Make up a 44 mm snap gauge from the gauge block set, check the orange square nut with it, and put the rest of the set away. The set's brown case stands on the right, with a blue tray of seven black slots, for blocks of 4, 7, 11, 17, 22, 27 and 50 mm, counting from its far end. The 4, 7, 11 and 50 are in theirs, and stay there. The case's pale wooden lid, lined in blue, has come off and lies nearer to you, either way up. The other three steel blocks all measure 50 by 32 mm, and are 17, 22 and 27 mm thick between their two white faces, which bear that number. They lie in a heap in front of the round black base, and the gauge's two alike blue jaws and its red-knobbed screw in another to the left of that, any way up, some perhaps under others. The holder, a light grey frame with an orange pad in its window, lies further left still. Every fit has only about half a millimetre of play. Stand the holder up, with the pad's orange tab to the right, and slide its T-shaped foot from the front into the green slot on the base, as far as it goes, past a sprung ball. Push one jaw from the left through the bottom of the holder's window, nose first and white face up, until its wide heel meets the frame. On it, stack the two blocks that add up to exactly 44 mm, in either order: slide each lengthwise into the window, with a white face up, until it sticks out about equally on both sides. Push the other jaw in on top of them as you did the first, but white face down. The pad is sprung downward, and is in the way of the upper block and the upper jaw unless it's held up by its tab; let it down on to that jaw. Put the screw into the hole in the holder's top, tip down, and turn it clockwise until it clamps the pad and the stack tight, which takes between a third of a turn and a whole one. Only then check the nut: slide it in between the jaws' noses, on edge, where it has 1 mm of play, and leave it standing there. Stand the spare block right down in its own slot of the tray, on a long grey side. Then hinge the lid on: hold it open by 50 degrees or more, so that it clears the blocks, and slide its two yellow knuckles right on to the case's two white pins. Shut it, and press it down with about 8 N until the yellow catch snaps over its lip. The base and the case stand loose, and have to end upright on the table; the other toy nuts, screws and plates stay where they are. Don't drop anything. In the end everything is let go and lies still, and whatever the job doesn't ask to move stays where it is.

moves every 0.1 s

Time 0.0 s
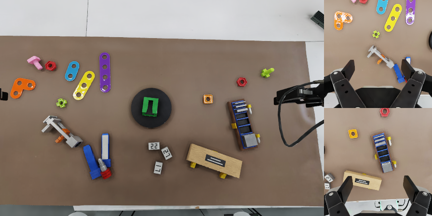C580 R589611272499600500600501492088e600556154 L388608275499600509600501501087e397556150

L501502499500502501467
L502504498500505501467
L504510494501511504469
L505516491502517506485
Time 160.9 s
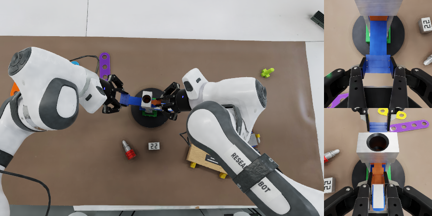C580 R496653280433574507510500599021e586565174 L466658284543590496489501401046e414566174

L514505499
L515505499
L515505499
L514505500
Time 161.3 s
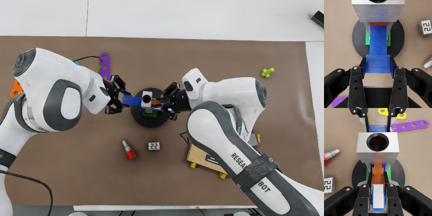C580 R496653280433574507510501599021e586565174 L469658284543590496489501401046e415566173

L514506500
L515506500
L515506500
L516506500
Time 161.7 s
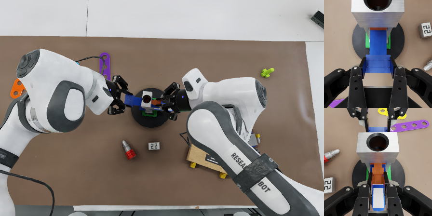C580 R496653280433574507510501599021e586565174 L471658283543590496490501401046e415566173

L517506500
L516507500
L517507500
L517507500
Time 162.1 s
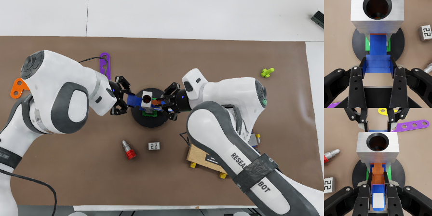C580 R496653280433574507510501599021e586565174 L473658283543590497490501401046e416566173

L516507501
L517507501
L518507501
L518507501
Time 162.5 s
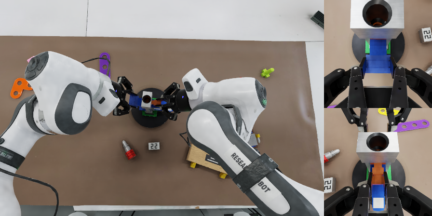C580 R496653280433574506510501599021e586565174 L476658283543590497490501401046e416566173

L519507501
L519508501
L518508501
L518508501
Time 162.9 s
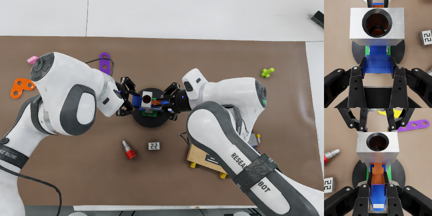C580 R496653280433574506510501599021e586565174 L478658282543590497490502401046e417566173

L518509501
L517509501
L518510501
L518510501
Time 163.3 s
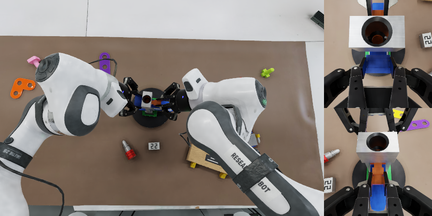C580 R496653280433574506510501599021e586565174 L481658282543590497490502401046e418567173

L518510501
L515509501
L513509501
L510508501
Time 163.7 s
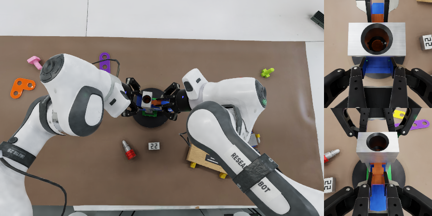C580 R496653280433574506510501599021e586565174 L482659282543590497490502401046e418567174

L510508502
L509508502
L509508502
L508507502
L505506502
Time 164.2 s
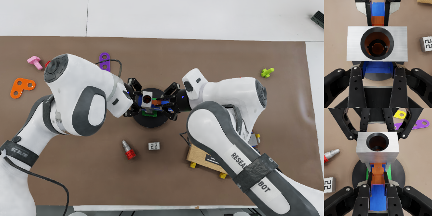C580 R497653280433574507511501599021e586565174 L484659282543590497490501400046e419567174

L504505502
L504505502
R499501501 L504505502
R499502501 L504505502
R499504501 L504505502
R499506501 L504505502
R499508501 L504505502
R499509501 L504505502
R499509501 L504505502
R499509501 L504505502
R499508501 L504505502
R499508501 L504505502
R499507500 L504505502
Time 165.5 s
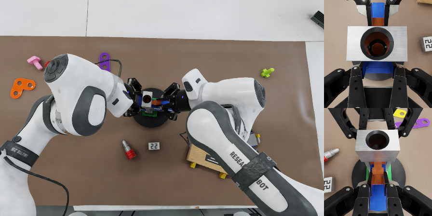C580 R497654280434575506511501599021e586565174 L484659282543590497490501400046e419567174

R499505500 L504505502
R499504500 L504505502
R499504500 L504505502
R499504500 L504505502
R500502500501500500528 L502503501499500501528
R500501500500500500528 L501501500500500500528
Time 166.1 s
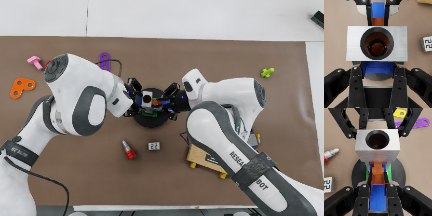C580 R497654280434575507511501599025e586565174 L484660282543590496490501400050e419567174

R500500500500500500528 L500500500500500500528
R500499498499500500520 L498499500500500500521
R501498496499499500508 L493496503501499500509
R502497495 L490494504
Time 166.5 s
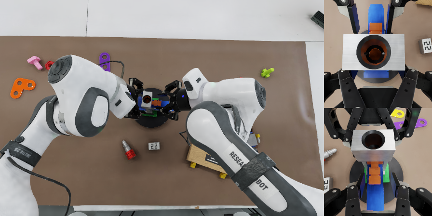C580 R497654281434575508512499599049e586565174 L486660281543590496490500401074e419567174

R506493494 L487488504
R510489493 L485482504
R521483492 L481477501500496501500
R530479489497498498500 L476473498500494502500
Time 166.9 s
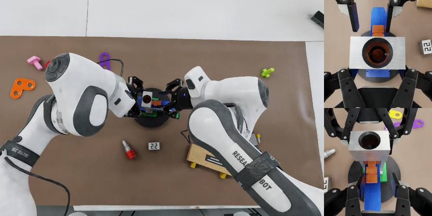C580 R498652283434574509513499599049e587565174 L486657282543590497492500400074e419567174

R545477486497498496500 L473475490499488505500
R557477483496497494500 L471479484499483507500
R571483479496497490500 L471489473499475510500
R581488476495497488500 L472498465500470512500
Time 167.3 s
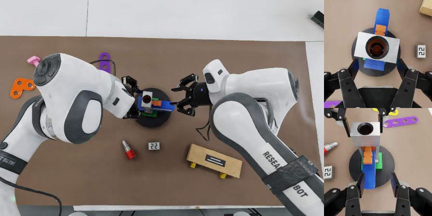C580 R512645284436576509512499599049e591562170 L483652279539592501511496401074e417564169

R589494474494498486500 L474506458501464513500
R593497473494498485500 L475511453502461512500
R591499473494499485500 L475513452503459511500
R586499473494499486500 L474514451504458509500
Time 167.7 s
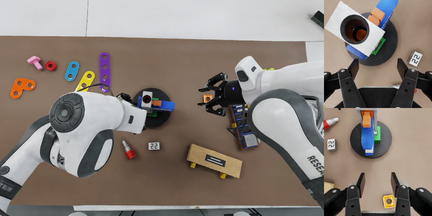C580 R538644283446584507511499599049e596559165 L481656269523596513551499414074e413560159

R573500474494499487500 L475513452506458508500
R562500474494498489500 L477513453508458506500
R546501476495498491500 L478511456510461505500
R530502477495498494500 L481507466509471503500
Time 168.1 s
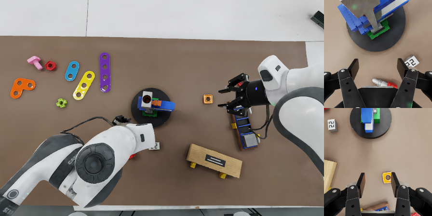C580 R554643282453588505511500599049e598558162 L478661257507597524583508444074e409557151

R523502478496498495500 L481507466510471502500
R517502478496498495500 L479508466512468501500
R515502478496498496500 L479509464514465501500
R513501478496498496500 L481506471512474501500
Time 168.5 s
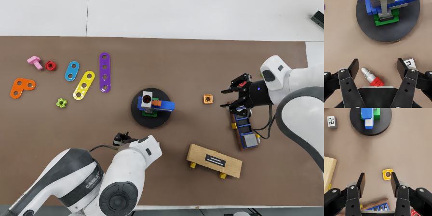C580 R555643282454589505511500599049e599558162 L478665247496595532596513477074e407556147

R513501479496498496500 L480506469513473500500
R513501479496498496500 L476506469515469500500
R512500479496498497500 L474508466518464500500
R510499482497499498500 L475509462520463500500
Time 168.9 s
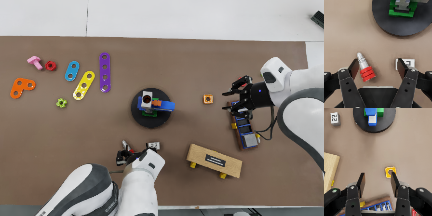C580 R557644279455590502509503600049e599558161 L477670237484590540598512513074e407556143

R507499487 L475511466520466499500
R504500493 L475512471520469499500
R501501497 L474514481518475499500
L475515488516480499500
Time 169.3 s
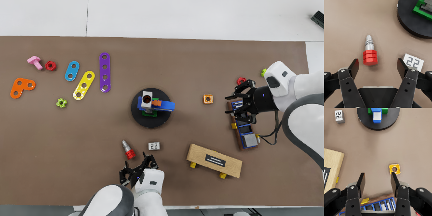C580 R559643276456590501509503600049e599557158 L474674227471583547588505547074e409556141

R499502502 L478517497512487500500
R499501503 L480518503508492501500
R499501504 L483516507505496502500
R499500504 L485514509504499502500
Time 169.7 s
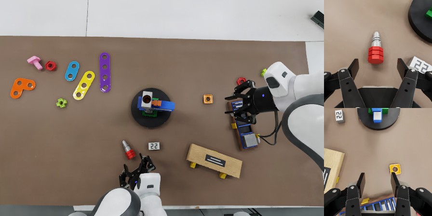C580 R559643276456590501509504600049e599557158 L471679225467581549583500556074e410556142

R499500504 L487509509503501503500
R499500504 L490505508503502502500
R499500504 L491503507503502502500
R499500504 L492501507503502502500
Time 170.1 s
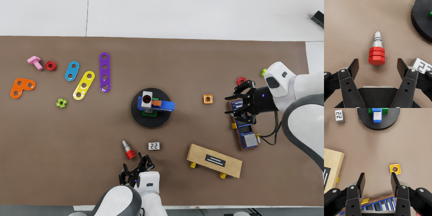C580 R559643276456590501509504600049e599557158 L471680225466580549582500557074e411556143

R499500504 L492501507503503502500
R499500504 L491501507503503502500
R499501503 L492502505502502502500
R499501503 L494503502
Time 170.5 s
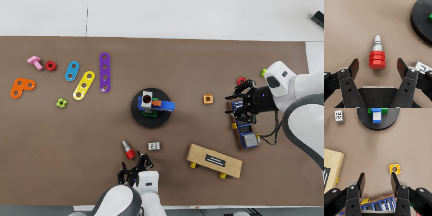C580 R559643276456590501509503600049e599557158 L469680227465579551583501556074e411556143

R499502502 L497502500
R499501502
hold
hold
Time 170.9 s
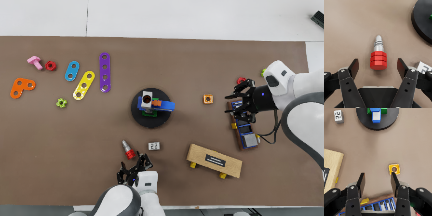C580 R559643277456590501509504600049e599557159 L468681227465578551583501556074e411556143

hold
hold
hold
L499501501500500500483
L499503502500500500483
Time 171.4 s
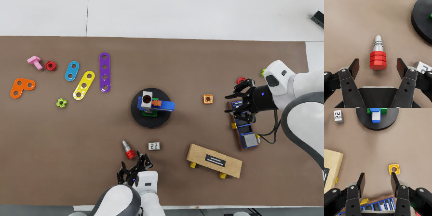C580 R559643277456590501509504600049e599557159 L468681227465579551583501555066e411556143

L498507503500500500485
L498512504
L497516504
L497520505
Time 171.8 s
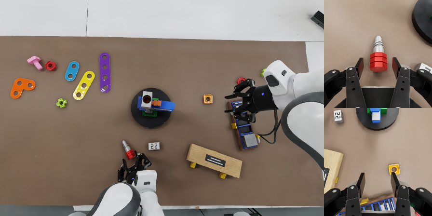C580 R559643277456590501509504600049e599557159 L468683228466578552583500555058e412557144

L498519505
L499518505
L500514504
L500510504
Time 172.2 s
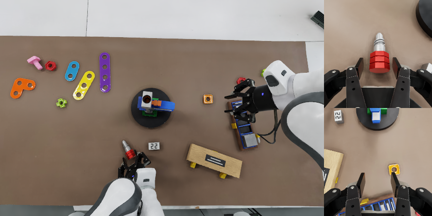C580 R559643277456590501509504600049e599557159 L467687228465578552583500555058e414557147

L501506504
L501503504
L501502504
L501502504
L501502504
L501502504
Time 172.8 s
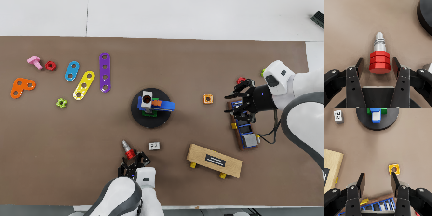C580 R559643277456590501509504600049e599557159 L466688229465578551583501555058e414557148

L502502503
L503501502
L504500502
L503499501
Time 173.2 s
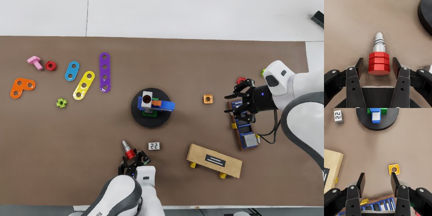C580 R559643277456590501509504600049e599557159 L467689229465579551583501556058e415558149

L502499500
hold
hold
hold
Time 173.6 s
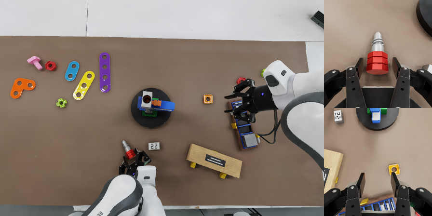C580 R559643277456590501509504600049e599557159 L467689229466579551583500555058e415558149

hold
hold
hold
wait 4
L499499500500500500460
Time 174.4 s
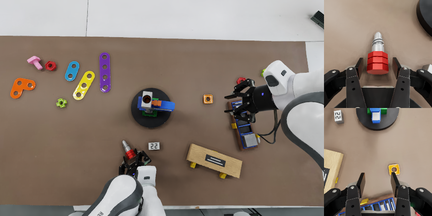C580 R559643277456590501509504600049e599557159 L467689229465579551583501555057e415558149

L500499500500500500460
L500499500500500500460
L500499500500500500460
L500499500500500500463
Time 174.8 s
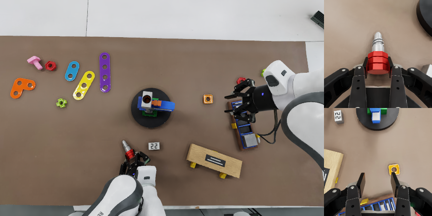C580 R559643277456590501509504600049e599557159 L467689229465579551583501555037e415558149

L500499500500500500463
L500499500500500500463
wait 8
L500497500
L500494500
L500487500
L500481499
L500469501499498496490
